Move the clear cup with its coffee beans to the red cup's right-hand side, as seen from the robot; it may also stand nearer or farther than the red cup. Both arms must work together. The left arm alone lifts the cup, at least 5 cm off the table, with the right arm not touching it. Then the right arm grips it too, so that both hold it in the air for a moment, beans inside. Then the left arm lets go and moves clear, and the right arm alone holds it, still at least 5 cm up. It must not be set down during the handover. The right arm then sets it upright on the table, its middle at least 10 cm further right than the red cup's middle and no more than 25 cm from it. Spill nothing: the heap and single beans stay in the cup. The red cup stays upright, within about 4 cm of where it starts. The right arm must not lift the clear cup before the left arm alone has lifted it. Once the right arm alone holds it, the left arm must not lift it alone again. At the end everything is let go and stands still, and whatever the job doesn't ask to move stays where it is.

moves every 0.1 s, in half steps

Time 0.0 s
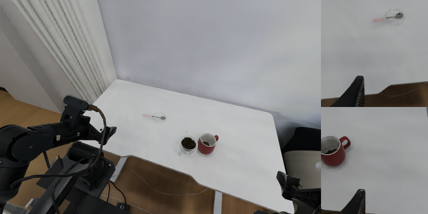C546 R594604282518566573597500475100 L452602325531566568592498460100

L505492509496502499500
L512484517490506501500
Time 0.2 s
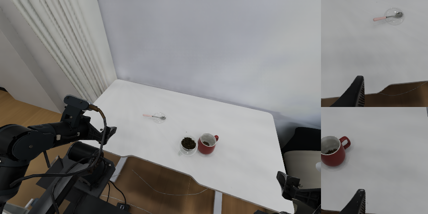C546 R594604282518566573597500475100 L452602325532568567591498459100

L527472535482510502500
L542460553475512502500
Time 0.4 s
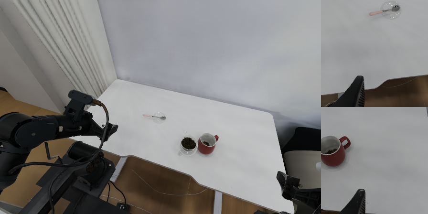C546 R594604282518566573597500475100 L454601328532573561590497456100

L536464549483510500500
L546472552484510502500
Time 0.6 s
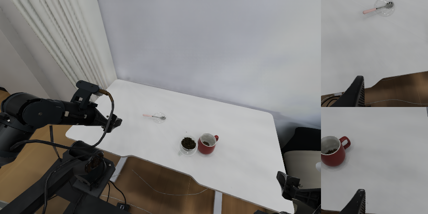C546 R594604282518566573597500475100 L457599331534577554588494453100

L556480557482510502500
L565482564480512505500
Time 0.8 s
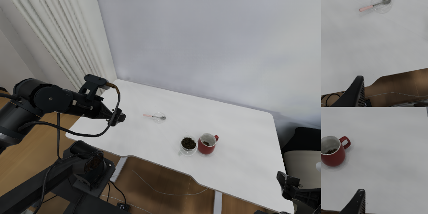C546 R594604282518566573597500475100 L461598335534581548587493451100

L553486547487508500500
L552494545489506504500
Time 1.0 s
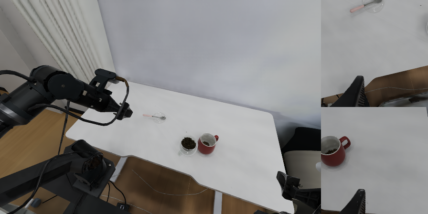C546 R594604282518566573597500475100 L465597338535583543585491448100

L559504547487506507500
L572508553486510507500
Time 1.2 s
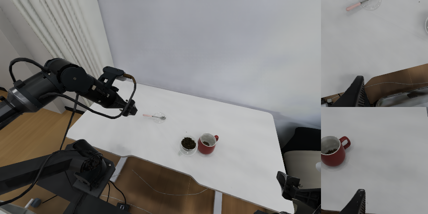C546 R594604282518566573597500475100 L470598342533587537584491447100

L555504542491506505500
L558510537491506505500
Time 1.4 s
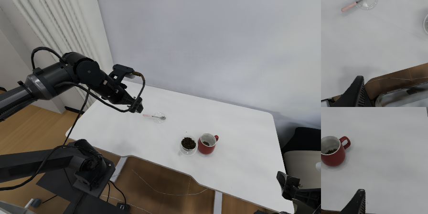C546 R594604282518566573597500475100 L474599345532589533583491445100

L566518536489506506500
L578526541487508507500
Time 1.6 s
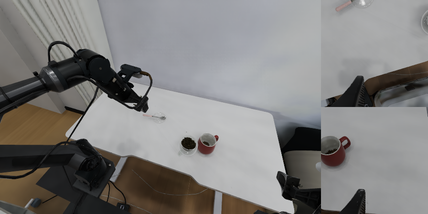C546 R594604282518566573597500475100 L478600346530590530583491444100

L558518533493506505500
L558524526495506504500
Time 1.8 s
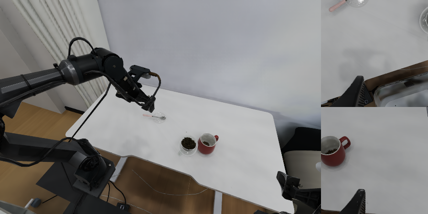C546 R594604282518566573597500475100 L484604349528593525581491442100

L565532522493506505500
L576540524492508507500
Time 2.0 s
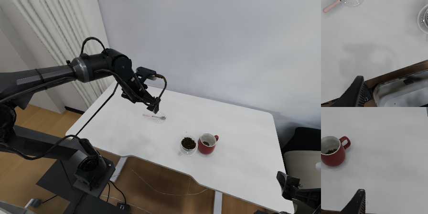C546 R594604282518566573597500475100 L489607351526594521580491441100

L559528522495506504500
L557532516496506506500
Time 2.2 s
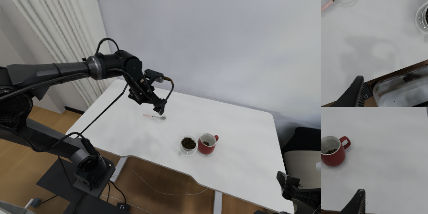C546 R594604282518566573597500475100 L492610352525595519579491440100

L560540515494506506500
L570552513493508509500
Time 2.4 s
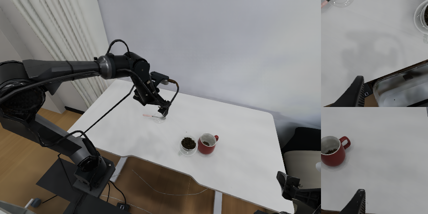C546 R594604282518566573597500475100 L498614352522596515578492438100

L555538511496506506500
L553540507495506504500
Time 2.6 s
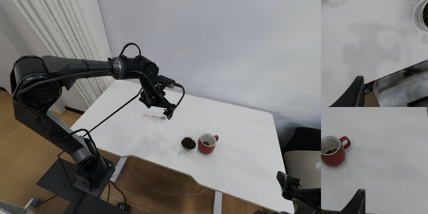C546 R594604282518566573597500475100 L501617353520597513577493437100

L556548504496506506500
L566558500494506508500
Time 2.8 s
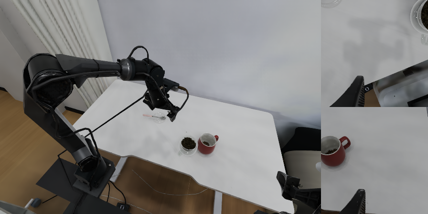C546 R594604282518566573597500475100 L506622353517598510576493435100

L551544501498504505500
L548546498498504505500
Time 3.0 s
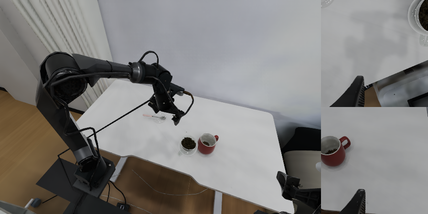C546 R594604282518566573597500475100 L509627352515599508575494434100

L549552495498506505500
L556564491496508508500
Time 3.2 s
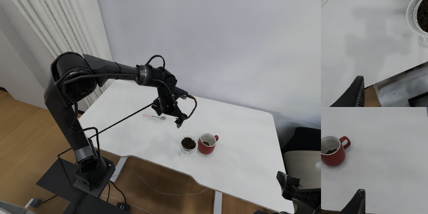C546 R594604282518566573597500475100 L513631351512599506574495433100

L544548493498506505500
L542550492498506505500
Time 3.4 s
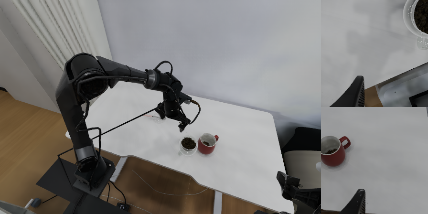C546 R594604282518566573597500475100 L515635350510599505573496432100

L544558487498506505500
L549570483496506508500
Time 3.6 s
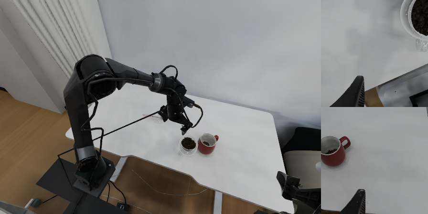C546 R594604282518566573597500475100 L518641349508600503572496430100

L538552487498504505500
L535552486498504505500
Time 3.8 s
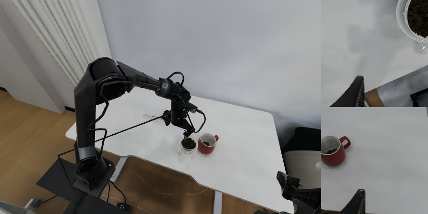C546 R594604282518566573597500475100 L521646347505600501571497429100

L535554484499506504500
L534558482499506504500
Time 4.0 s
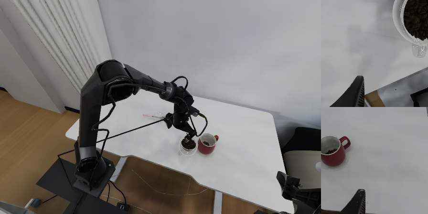C546 R594604282518566573597500475100 L523650346503600500570498428100

L525544487
L522536490501502502500
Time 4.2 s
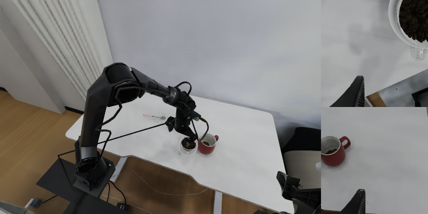C546 R594604282518566573597500475100 L524654344501600499569499427100

L520532491501502502500
L520530491501502502500
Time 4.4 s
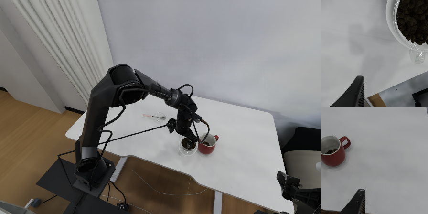C546 R594604282518566573597500475100 L525657343500600499568499427100

L518528491501502502500
L516522492
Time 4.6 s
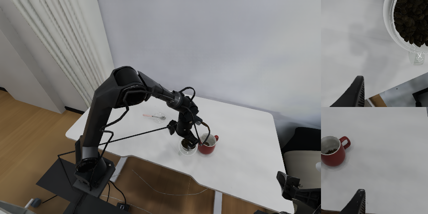C546 R594604282518566573597500475100 L526659342499600499568500427100

L515518495500502500500
L513518495
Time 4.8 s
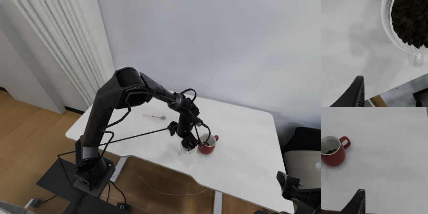C546 R594604282518566573597500475100 L526660342498600499568500426100

L513518495500502500500
L513518493
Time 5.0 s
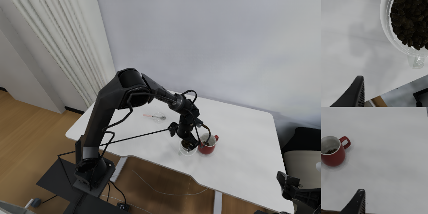C546 R594604282518566573597500475100 L526661342498600498567500426100

L513514493
L511508496
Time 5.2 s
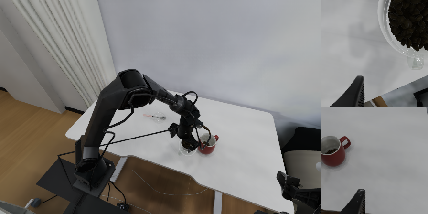C546 R594604282518566573597500475100 L527662341497600498567500426100

L510504499
L508504499
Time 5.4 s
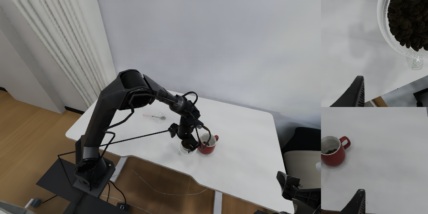C546 R594604282518566573597500475100 L527663341497600498567500426100

L508504499
L506502500
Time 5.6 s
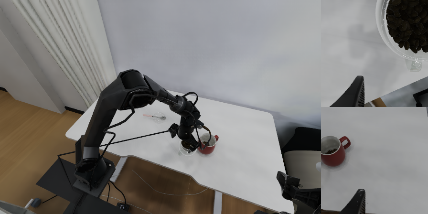C546 R594604282518566573597500475100 L527663341498600498567500426100

L504500501
hold
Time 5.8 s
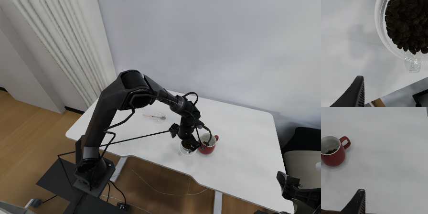C546 R594604282518566573597500475100 L528663341498600499567500426100

hold
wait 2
L504514501
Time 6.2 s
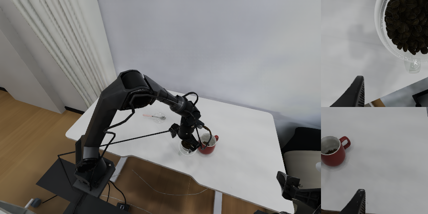C546 R594604282518566573597500475100 L528663341498600499567500426100

L508528499501496502500
L515546501501492502500
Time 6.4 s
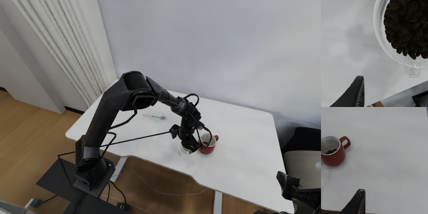C546 R594604282518566573597500475100 L529666341498600499568500427100

L520556503500488500500
L520554510500492500500
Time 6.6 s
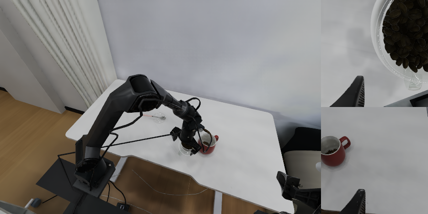C546 R594604282518566573597500475100 L530671341497600499570501429100

L517546513
L517536517
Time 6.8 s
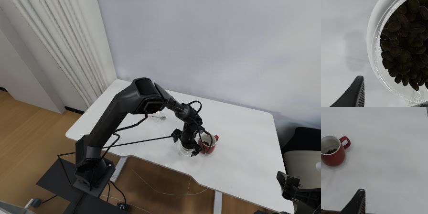C546 R594604282518566573597500475100 L532675342497600498571501429100

L515528520
L510518516
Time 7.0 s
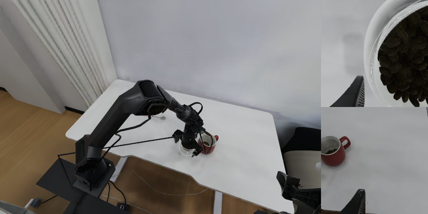C546 R594604282518566573597500475100 L533677343497600499571501430100

L508512516
L509510518
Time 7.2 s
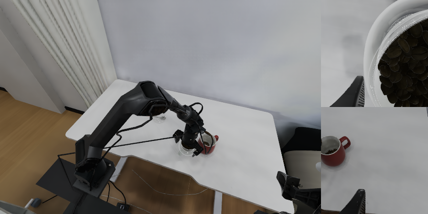C546 R594604282518566573597500475100 L534678343498600499571501430100

L509508518
L505506515
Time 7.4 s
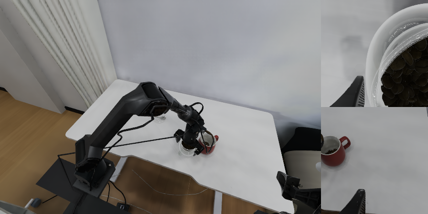C546 R594604282518566573597500475100 L536679345499600499572500430100

L503504514
L505504513
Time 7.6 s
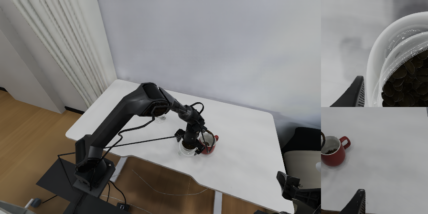C546 R594604282518566573597500475100 L537679346500600499572500430100

L503504514
L500502511
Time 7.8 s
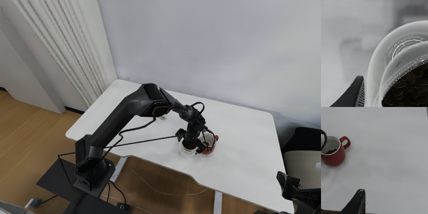C546 R594604282518566573597500475100 L538680347500600500572500430100

L494500508
L491500505
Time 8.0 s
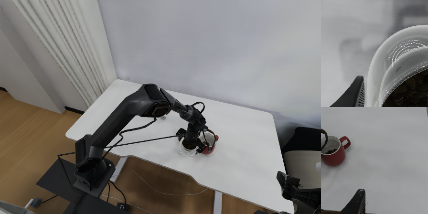C546 R594604282518566573597500475100 L539680347500600500572500430100

L491500503
L488500502
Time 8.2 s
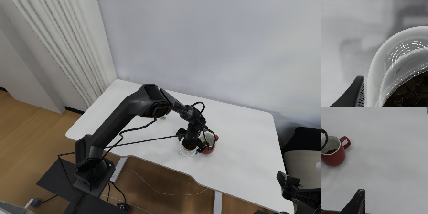C546 R594604282518566573597500475100 L539680347500600500571500430100

L488500502498500505480
L488498502498500505480
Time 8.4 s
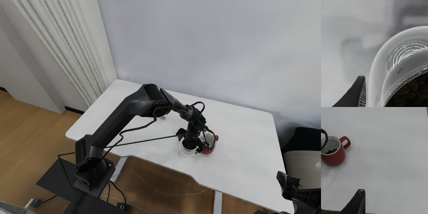C546 R594604282518566573597500475100 L539680348499600499571500430098

L490498501499500503484
L494500500499500503484
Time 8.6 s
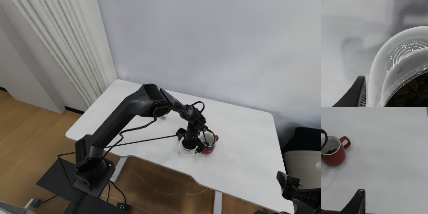C546 R594604282518566573597500475100 L538680348499600499571500430098

L496500499499500503484
L495500498
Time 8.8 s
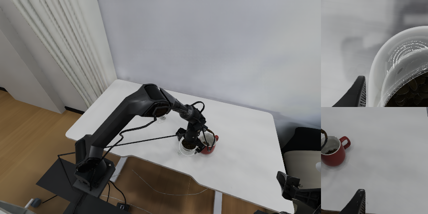C546 R594604282518566573597500475100 L538680348499600499571500430098

L496500499
hold
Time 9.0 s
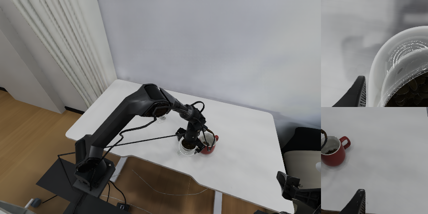C546 R594604282518566573597500475100 L538680348498600499571501430097

hold
R497498516498494501495 L495484498
R496494531498490501495 L491466499
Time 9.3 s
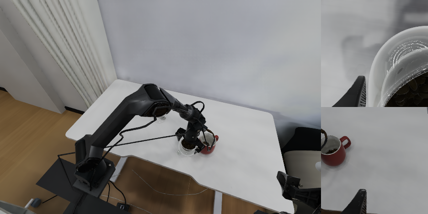C546 R593604282517567572597500477097 L537680347497600498571501430097

R491494558498482501488 L489456498500486500490
R485492577498476501491 L494448500502474495490
